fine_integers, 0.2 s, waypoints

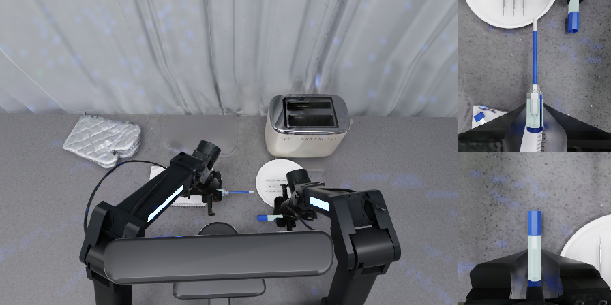R 297 -172 19, 2 31 -95, 100 -3 1, 17. L 365 8 105, 5 -28 -96, -100 1 -6, 18. Camera 70 -19 929, 47 -1 -89, -6 -100 -2
29673,-17186,1881,-20847,-20292,-3398,1677,36547,762,10496,20764,-21099,3585,1806

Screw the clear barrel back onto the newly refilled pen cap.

30436,-17364,5262,-21118,-20781,-4684,0,36568,765,10505,20763,-21100,3577,0
